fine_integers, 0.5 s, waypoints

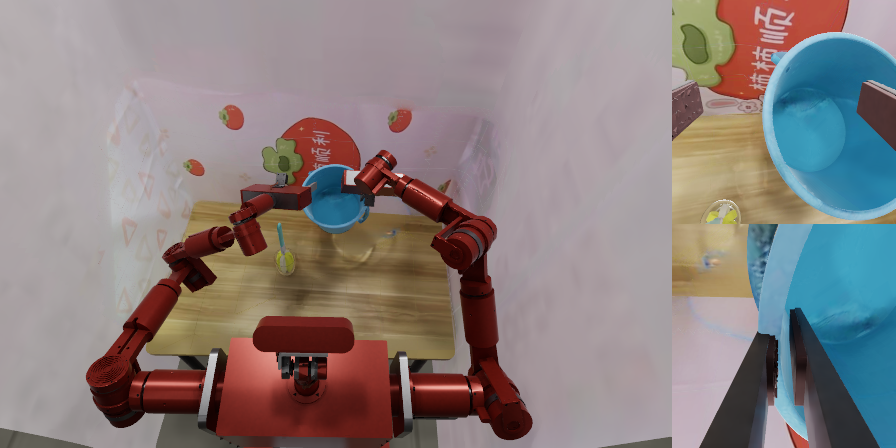R 579 -137 322, 36 8 -93, -1 100 9, 6. L 557 59 400, 76 -33 -56, -24 -94 24, 94. Camera -159 -37 1264, 56 -1 -83, 1 -100 2
57912,-13716,32239,28,27668,1220,557,55651,5854,39971,25205,-1535,12540,9400

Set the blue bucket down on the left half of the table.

57898,-13713,32242,5,27672,1216,0,56604,5578,38566,25178,-1598,12574,9399
